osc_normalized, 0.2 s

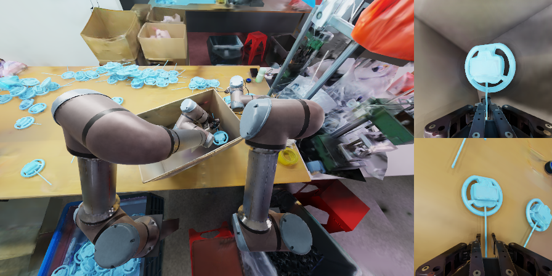R 793 -269 31, 29 -25 -93, 35 -87 34, 23. L 577 -97 43, 9 -59 -80, -11 80 -59, 4. Camera 75 18 755, 51 -5 -86, -5 -100 3

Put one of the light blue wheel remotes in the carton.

[0.001, -0.002, -0.003, 0.000, 0.000, 0.000, 0.47, -0.001, -0.002, -0.004, 0.000, 0.000, 0.000, 1.00]
